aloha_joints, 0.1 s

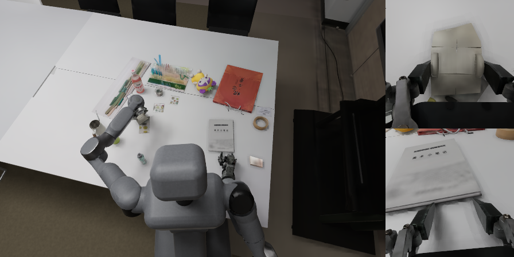R joints -110 72 25 135 23 -21 30, 336 -253 12, 84 -13 -53, -16 -99 -2, 62. L joints -9 -49 45 -71 -138 26 -75, 639 338 17, 28 19 -94, 57 -82 0, 71. Camera -139 -43 1278, 47 0 -88, -3 -100 -2
[-0.152, -0.857, 0.783, -1.243, -2.412, 0.451, -1.305, 0.81, -1.915, 1.254, 0.431, 2.355, 0.409, -0.360, 0.521, 0.70]

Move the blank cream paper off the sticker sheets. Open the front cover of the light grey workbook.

[-0.226, -0.860, 0.841, -1.113, -2.425, 0.548, -1.224, 0.75, -1.901, 1.243, 0.472, 2.372, 0.476, -0.378, 0.493, 0.70]
